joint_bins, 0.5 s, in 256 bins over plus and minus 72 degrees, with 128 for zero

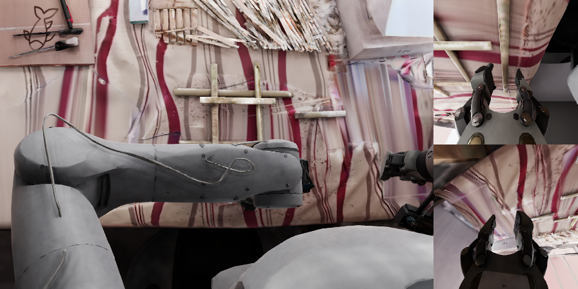R joints 50 -67 -92 -133 -86 -15 6, 230 -282 117, 0 -1 -100, 35 94 -1, 40. L joints 34 -70 5 -105 45 0 -81, 205 24 29, -1 1 -100, -100 -2 1, 41. Camera 152 204 852, 18 -15 -97, -2 -99 15

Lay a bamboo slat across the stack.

128 128 128 128 128 128 128 85 129 127 130 131 131 128 131 85
